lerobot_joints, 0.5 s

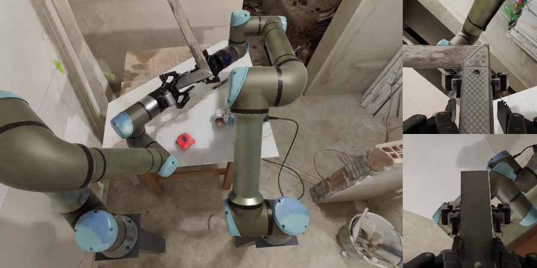R joints 85 -41 51 4 -51 125, 503 -46 342, -70 69 18, -57 -39 -72, 40. L joints 44 -80 137 -230 -89 -131, 490 -10 332, 69 -71 -13, -54 -39 -74, 52. Camera -100 -31 961, 49 -2 -87, -7 -100 -2
{"right_j1.pos": 85.2, "right_j2.pos": -41.2, "right_j3.pos": 51.0, "right_j4.pos": 3.7, "right_j5.pos": -51.0, "right_j6.pos": 124.6, "right_grip.pos": 45, "left_j1.pos": 43.7, "left_j2.pos": -79.8, "left_j3.pos": 136.6, "left_j4.pos": -230.0, "left_j5.pos": -89.1, "left_j6.pos": -131.1, "left_grip.pos": 60}

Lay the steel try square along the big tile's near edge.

{"right_j1.pos": 85.2, "right_j2.pos": -41.2, "right_j3.pos": 51.0, "right_j4.pos": 3.7, "right_j5.pos": -51.0, "right_j6.pos": 124.6, "right_grip.pos": 0, "left_j1.pos": 43.7, "left_j2.pos": -79.8, "left_j3.pos": 136.5, "left_j4.pos": -229.9, "left_j5.pos": -89.1, "left_j6.pos": -131.1, "left_grip.pos": 0}
